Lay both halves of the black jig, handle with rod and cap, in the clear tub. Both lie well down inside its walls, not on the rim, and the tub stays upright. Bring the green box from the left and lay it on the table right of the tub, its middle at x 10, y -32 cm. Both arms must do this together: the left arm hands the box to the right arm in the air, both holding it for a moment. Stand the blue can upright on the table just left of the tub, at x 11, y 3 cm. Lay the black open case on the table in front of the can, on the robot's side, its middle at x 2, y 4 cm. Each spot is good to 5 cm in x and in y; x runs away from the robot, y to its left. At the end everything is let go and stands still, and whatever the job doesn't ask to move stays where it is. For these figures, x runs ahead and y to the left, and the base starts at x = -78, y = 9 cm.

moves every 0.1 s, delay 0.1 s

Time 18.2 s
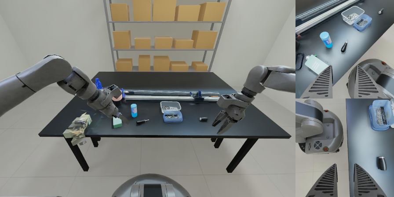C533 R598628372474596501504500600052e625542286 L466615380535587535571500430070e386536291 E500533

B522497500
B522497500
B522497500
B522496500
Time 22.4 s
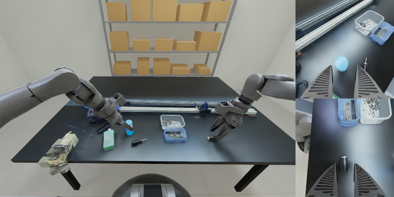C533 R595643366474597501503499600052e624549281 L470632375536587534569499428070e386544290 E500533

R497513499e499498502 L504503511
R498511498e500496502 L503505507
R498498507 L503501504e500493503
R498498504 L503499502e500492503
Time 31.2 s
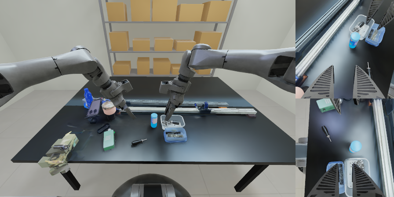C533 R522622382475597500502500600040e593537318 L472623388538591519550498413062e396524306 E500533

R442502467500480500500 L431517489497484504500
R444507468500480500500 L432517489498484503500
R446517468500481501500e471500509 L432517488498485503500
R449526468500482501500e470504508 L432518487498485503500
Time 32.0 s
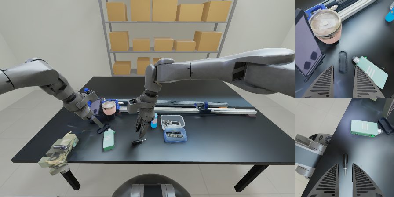C533 R485633360476597489459500591040e575540323 L423634381521594527579500438062e382524287 E500533

hold
hold
hold
hold
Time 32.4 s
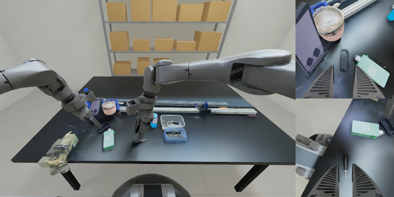C533 R485634360476596489458500591040e574541323 L422634381521594527579500439062e382524286 E500533

hold
hold
hold
hold
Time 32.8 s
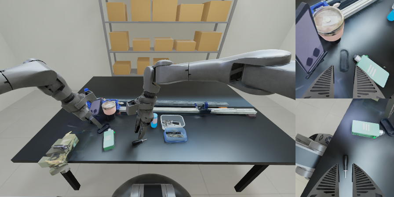C533 R485634360476597489458500591040e573541324 L423634381521594527579499439062e382524286 E500533

hold
hold
hold
hold
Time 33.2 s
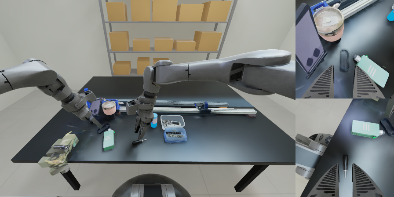C533 R485634360476597489458500591040e573541323 L423634381521594527579500439062e382524287 E500533

hold
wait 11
R498512499500500500510 L503513504500500500486
R496523499500500500510 L506526507500500500486
R495526497500500500505 L507529505500501500494
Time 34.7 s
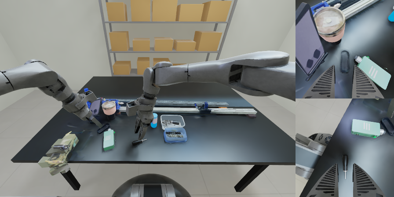C533 R484637360477597489458500591047e573542323 L423637383521594527579500439051e382525288 E500533

R494523496 L506525504
R495518497 L504518504
R496514498 L503514502
R497510499 L503510502
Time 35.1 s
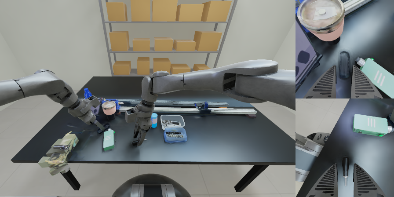C533 R483645359477597489458500591049e571547322 L425645385522594527579499439047e384529291 E500533

R497507499 L502509501
R498503500e499497501 L501506500
Re500495501 L500504499
R498497502 L500502500
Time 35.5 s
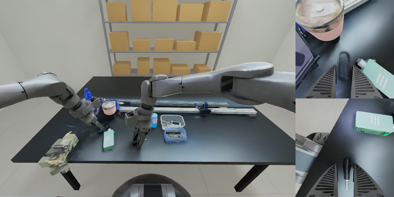C533 R482649358477597489458500591049e570548322 L425647385522594527579499438047e385530292 E500533

R499497502 L500502500
R499498501 L500502499
R499498501 L500502499
R499498501 L500502499
R499498501 L500502499
R499498501 L501502499
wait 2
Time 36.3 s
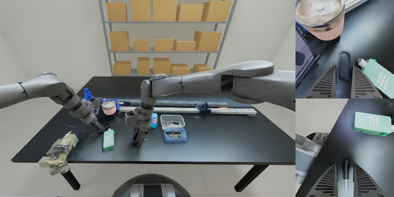C533 R482648358477597489458500591049e570547322 L425648385522594527579500439047e385531292 E500533

hold
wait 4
R500500500500500500460 L500500500500500500460
R500500500500500500460 L500500500500500500460
R500500500500500500471 L500500500500500500470
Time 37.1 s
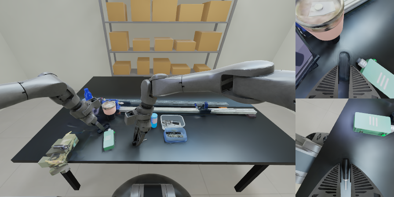C533 R482648359477597489458500591026e570547322 L425648385521594527579500438031e385531292 E500533

R500500500500500500479 L500500500500500500470
R500500500500500500479 L500500500500500500470
R500500500500500500479
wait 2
R501487500 L501484499
R501473500 L503468498500501500490
